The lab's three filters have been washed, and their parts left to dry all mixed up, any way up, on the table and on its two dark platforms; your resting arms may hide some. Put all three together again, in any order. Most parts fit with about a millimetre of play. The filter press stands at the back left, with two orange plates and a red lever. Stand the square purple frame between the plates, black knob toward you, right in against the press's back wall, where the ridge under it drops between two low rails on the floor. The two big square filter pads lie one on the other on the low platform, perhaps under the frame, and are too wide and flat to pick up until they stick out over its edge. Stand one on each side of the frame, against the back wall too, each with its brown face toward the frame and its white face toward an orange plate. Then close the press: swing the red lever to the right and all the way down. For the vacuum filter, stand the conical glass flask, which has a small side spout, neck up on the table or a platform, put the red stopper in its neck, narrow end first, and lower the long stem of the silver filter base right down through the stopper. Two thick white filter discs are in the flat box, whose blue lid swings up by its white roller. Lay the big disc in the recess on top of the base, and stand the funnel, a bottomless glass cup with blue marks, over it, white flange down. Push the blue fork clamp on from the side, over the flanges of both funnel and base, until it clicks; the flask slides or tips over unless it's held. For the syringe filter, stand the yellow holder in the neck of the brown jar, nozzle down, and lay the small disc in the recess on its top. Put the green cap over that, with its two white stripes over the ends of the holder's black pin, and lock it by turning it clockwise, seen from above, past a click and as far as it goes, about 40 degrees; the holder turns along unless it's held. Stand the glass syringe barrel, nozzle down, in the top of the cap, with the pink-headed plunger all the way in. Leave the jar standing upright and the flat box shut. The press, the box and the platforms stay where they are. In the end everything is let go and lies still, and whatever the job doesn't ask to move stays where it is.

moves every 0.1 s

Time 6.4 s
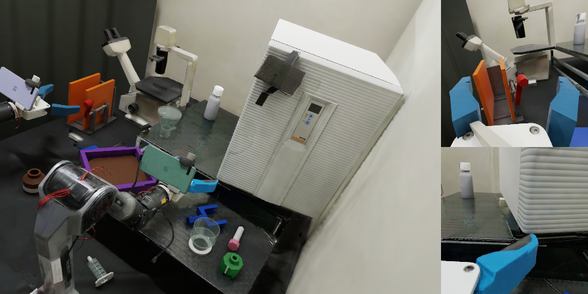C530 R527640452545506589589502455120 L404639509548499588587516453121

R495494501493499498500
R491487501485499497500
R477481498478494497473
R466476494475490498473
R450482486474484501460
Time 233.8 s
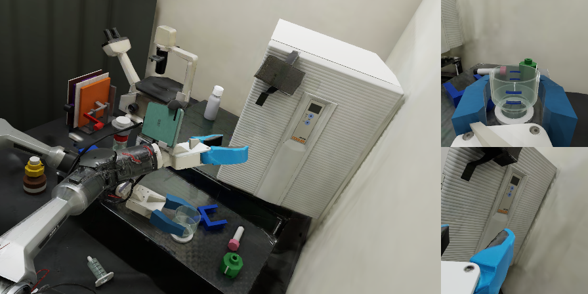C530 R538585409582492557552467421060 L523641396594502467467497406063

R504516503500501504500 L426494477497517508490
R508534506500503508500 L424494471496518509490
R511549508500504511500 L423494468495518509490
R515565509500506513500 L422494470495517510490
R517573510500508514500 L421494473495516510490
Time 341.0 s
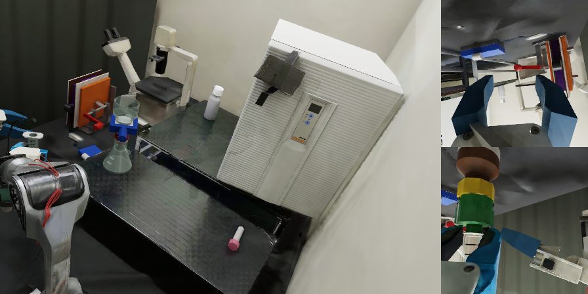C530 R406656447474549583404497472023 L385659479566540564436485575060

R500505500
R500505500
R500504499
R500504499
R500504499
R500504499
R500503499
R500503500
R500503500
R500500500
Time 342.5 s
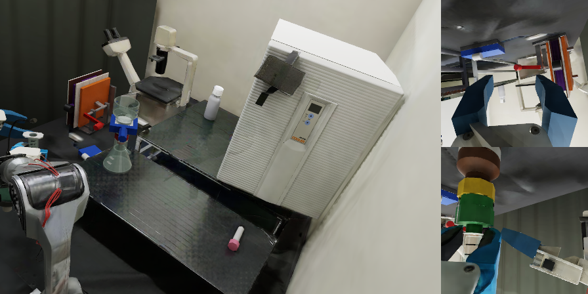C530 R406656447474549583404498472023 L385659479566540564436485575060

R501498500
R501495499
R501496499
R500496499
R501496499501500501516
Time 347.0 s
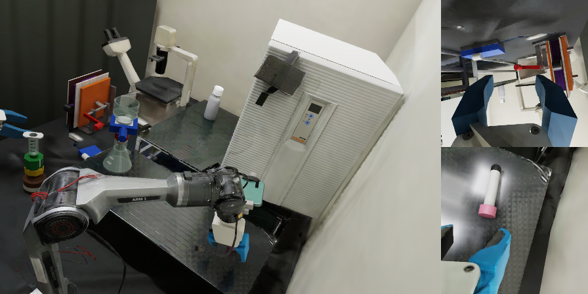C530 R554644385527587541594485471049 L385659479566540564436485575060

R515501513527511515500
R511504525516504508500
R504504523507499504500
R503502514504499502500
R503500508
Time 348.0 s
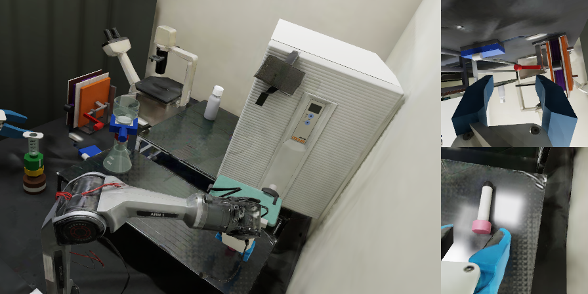C530 R557646390520581555593501464049 L385659479566540564436485575060

R502498501
hold
hold
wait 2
R502507504
R504513508
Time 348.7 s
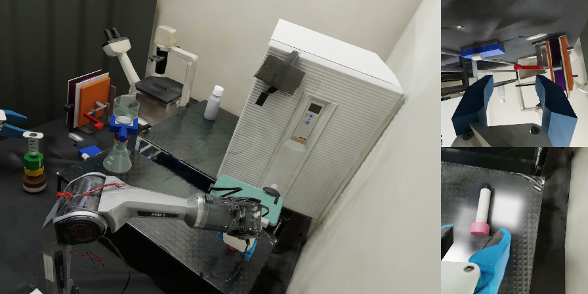C530 R559646391522580555593500463049 L385659479566540564436485575060

R504516510
R501518510
R499515508
R499512506
R498509504
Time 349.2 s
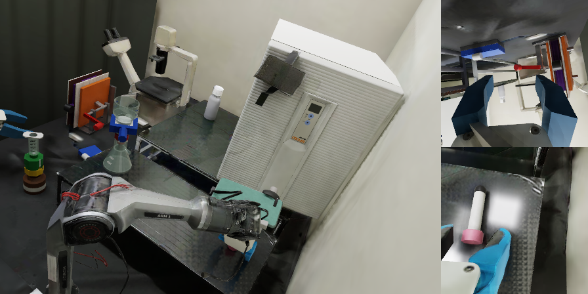C530 R561650394522580555593500463049 L385659479566540564436485575060

R497506502
R496505501
R495505501
R495505501
R495505501
R497503501
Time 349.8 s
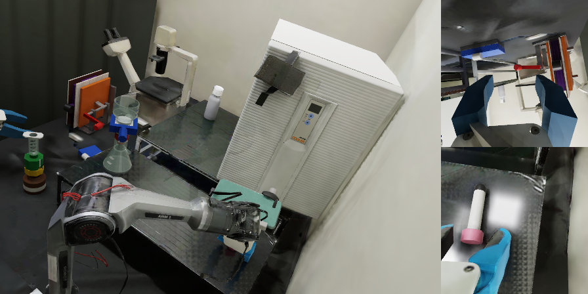C530 R560651394521581555593501463049 L385659479566540564436485575060

R498502501499500500460
R499501500499500500460
R499501499499500500465
R500500498499500500476
R500500498499500500476
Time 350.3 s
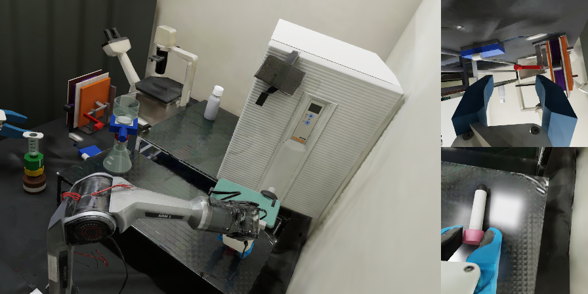C530 R560651395521581555593501464024 L385659479566540564436485575060

R500500498499500500476
R500491499
R499481499
R498465508499495494490
R496452519499489488490
R492442532499482481490
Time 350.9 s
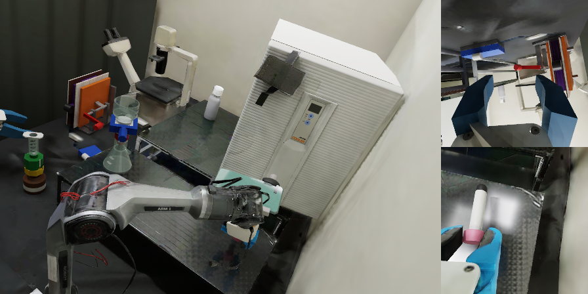C530 R560642398524580555595493469024 L385659479566540564436485575060

R488435539499477475490
R482433542499475472490
R479434542498474471490
R474435540499474471490
R471436539499475470490
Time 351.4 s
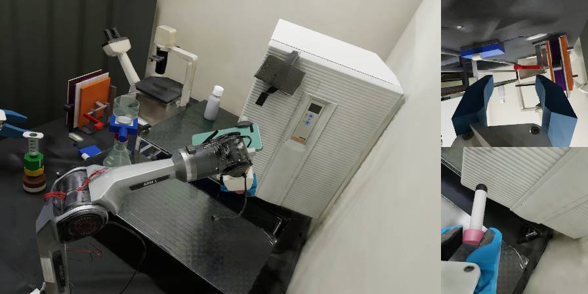C530 R552617416531570564591458503024 L385659479566540564436485575060

R466438538499475470490
R464439537500475470490
R460440536501474470490
R457442535501474469490
R452445534501473469490
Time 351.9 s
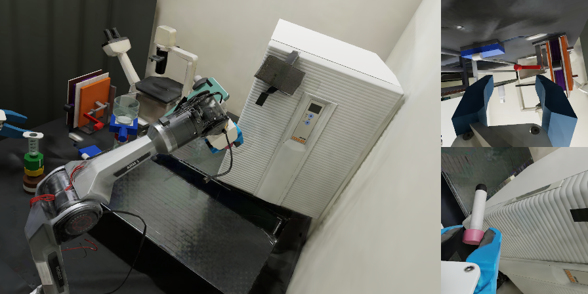C530 R536596432530558576561427532024 L385659479566540564436485575060

R449447533501473469490
R445451532501473468490
R442455531502472468490
R439461529502472468490
R437464528503472467490
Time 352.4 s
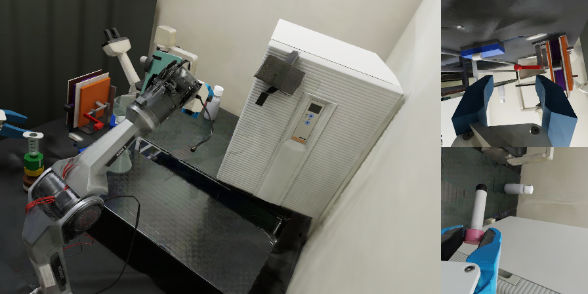C530 R512581446517547586511412546024 L385659479566540564436485575060

R434470526503471467490
R433472525504471467490
R432477523505471468490
R432484522504472469490
R432494520504472469490
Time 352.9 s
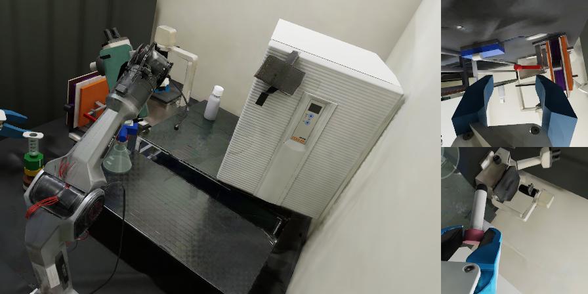C530 R482575456496542591456418537024 L385659479566540564436485575060

R432500518504473469490
R431508514503473470490
R432514512503473471490
R434521508503474473490
R435525505503474473490
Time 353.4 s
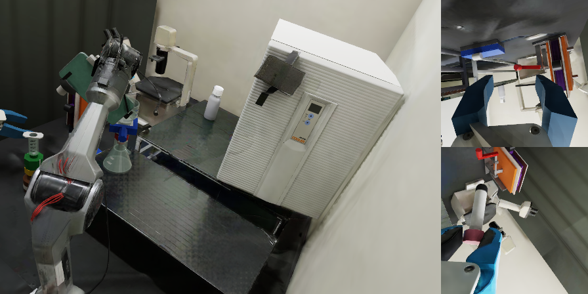C530 R452582459476546585419442509024 L385659479566540564436485575060

R436528501503474474490
R437529498504474474490
R438532494504474475490
R440534491505474476490
R442536487505474477490
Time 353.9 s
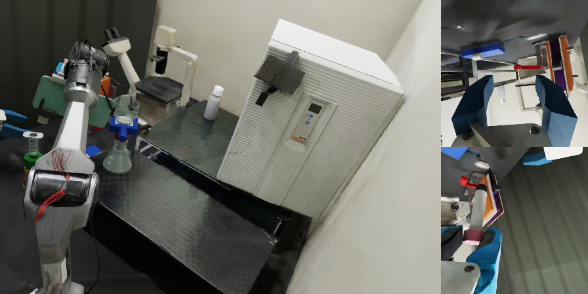C530 R425598455462556574408473473024 L385659479566540564436485575060

R444537484505474477490
R451534483505476479490
R457532482506478482490
R470526488505484488490
R482521495505490493490
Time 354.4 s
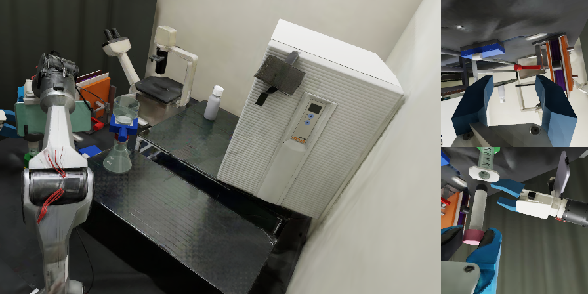C530 R407615446456566561417495445024 L385659479566540564436485575060

R492513500505495497490
R497509503505498499490
R499500503504499500490
R499493503504499501490
R499492502503499501490
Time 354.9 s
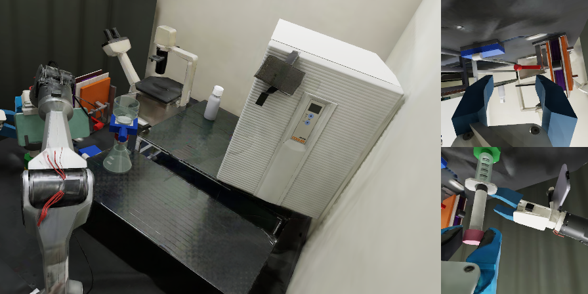C530 R406620446456566561419499442024 L385659479566540564436485575060

R499492502503500501490
R499492502503500501490
R499492502503500501490
R500492502
R500494501
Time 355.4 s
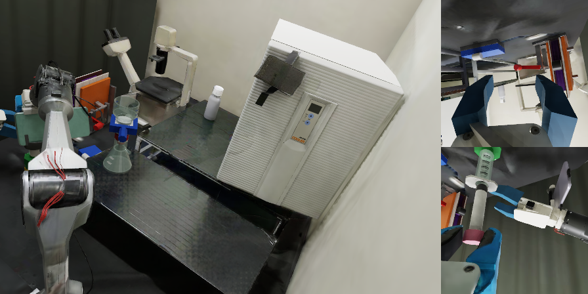C530 R406619447455565562419499442024 L385659479566540564436485575060

R500496500
R500498500
hold
hold
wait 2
R501502500
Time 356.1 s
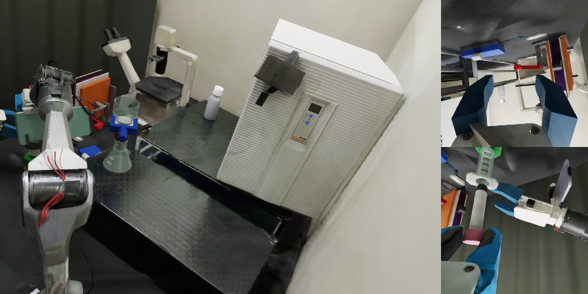C530 R406619447455564562419500442024 L385659479566540564436485575060

R503503500499500501490
R503502500
hold
hold
hold
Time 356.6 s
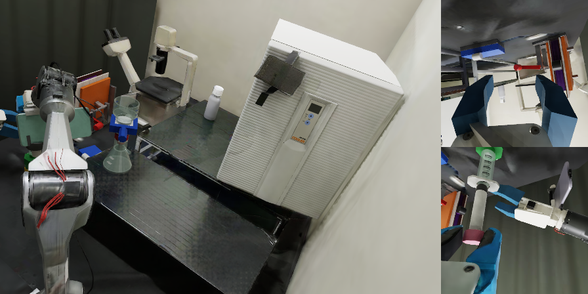C530 R407619447455564562419499442024 L385659479566540564436485575060

hold
hold
hold
hold
R500503500
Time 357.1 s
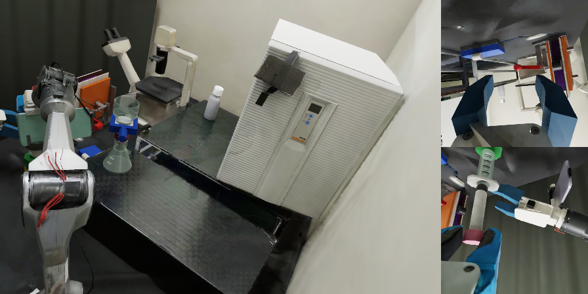C530 R407619447455564562419499442024 L385659479566540564436485575060

R500505500
R500507501
R499507501
R499507501
R499508501
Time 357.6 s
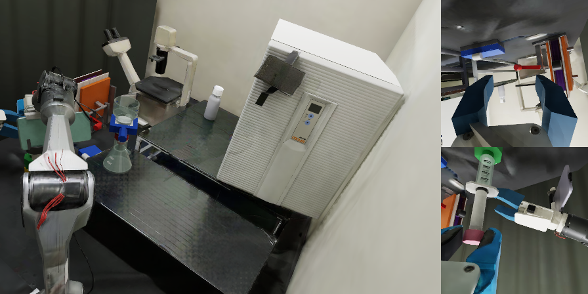C530 R407622447455564562419498442024 L385659479566540564436485575060

R499507500
R499507500
R499507500
R499506501
R499506501
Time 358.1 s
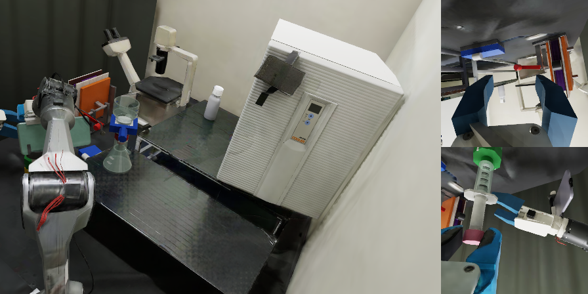C530 R407626447455564562419498442024 L385659479566540564436485575060

R499506501
R500506500
R500507500
R499507501
R500506501
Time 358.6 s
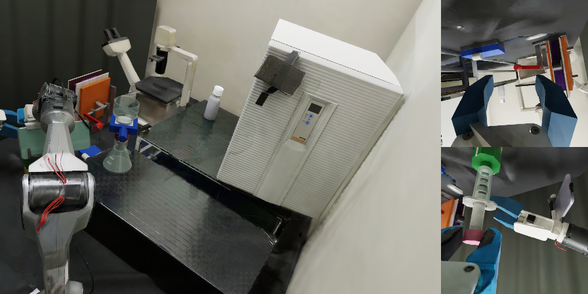C530 R407629447455564562419498442024 L385659479566540564436485575060

R500507501
R499508500
R500507501
R500506501
R499507501
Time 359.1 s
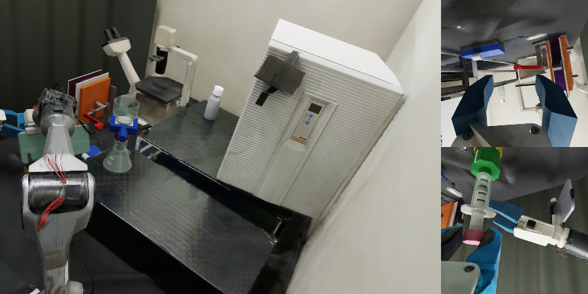C530 R407632447455564562419498442024 L385659479566540564436485575060

R499506501
R499506501
R499507500
R499507500
R499507500
